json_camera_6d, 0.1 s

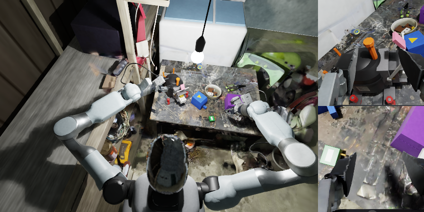R 473 23 1238, -15 1 99, 93 -33 15, 58. L 66 -152 1152, 72 -28 64, 50 85 -19, 50. Camera 1188, -1 -52 -85
{"right": {"position": [0.473, 0.023, 1.238], "rotation": [-0.331, -0.943, -0.042, 0.931, -0.334, 0.147], "gripper": 0.058}, "left": {"position": [0.066, -0.152, 1.152], "rotation": [0.489, -0.456, -0.743, 0.499, 0.845, -0.191], "gripper": 0.050}}

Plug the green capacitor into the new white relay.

{"right": {"position": [0.448, 0.030, 1.242], "rotation": [-0.563, -0.824, 0.061, 0.812, -0.539, 0.221], "gripper": 0.058}, "left": {"position": [0.066, -0.152, 1.152], "rotation": [0.489, -0.456, -0.743, 0.499, 0.845, -0.190], "gripper": 0.050}}
